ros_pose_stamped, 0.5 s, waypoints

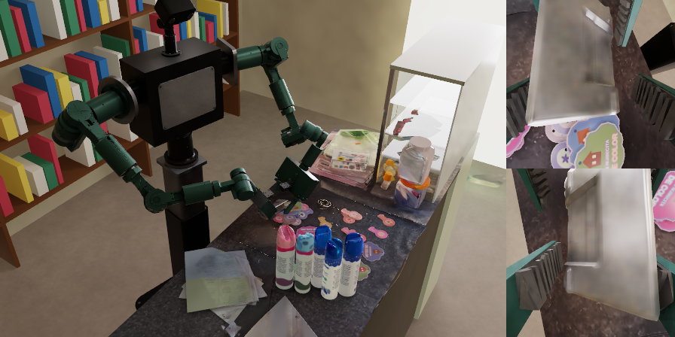R 373 95 87, -7 54 -84, 98 -10 -15, 55. L 378 155 89, -18 -52 -84, -98 11 15, 79. Base. Camera 1413 -944 1281, -60 56 -56, 68 73 0
right_pose: {position: {x: 0.3729, y: 0.0949, z: 0.0873}, orientation: {x: -0.725, y: -0.629, z: -0.153, w: 0.236}}
right_gripper: {position: 0.0551}
left_pose: {position: {x: 0.3781, y: 0.1548, z: 0.0885}, orientation: {x: 0.655, y: -0.700, z: 0.132, w: 0.254}}
left_gripper: {position: 0.0795}
base: {forward: 0.0000, left: 0.0000, turn_left: 0.000}

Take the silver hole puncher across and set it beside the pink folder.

right_pose: {position: {x: 0.3731, y: 0.0949, z: 0.0873}, orientation: {x: -0.725, y: -0.628, z: -0.153, w: 0.236}}
right_gripper: {position: 0.0349}
left_pose: {position: {x: 0.3782, y: 0.1517, z: 0.0856}, orientation: {x: 0.655, y: -0.698, z: 0.136, w: 0.255}}
left_gripper: {position: 0.0400}
base: {forward: -0.0003, left: 0.0001, turn_left: 0.000}
